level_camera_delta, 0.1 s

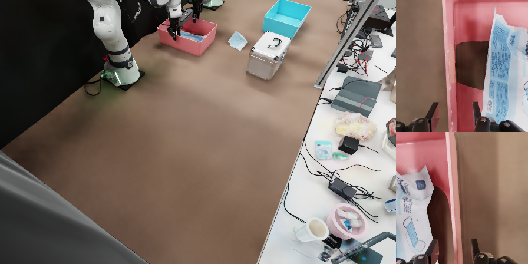R -126 771 1259, 3 100 9, -52 9 -85, 43. L -6 768 1455, -7 100 -6, -49 -9 -87, 44. Camera 867, 1 82 57, 100 -1 0

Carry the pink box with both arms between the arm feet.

R499436489499498498501 L510437507499501497499
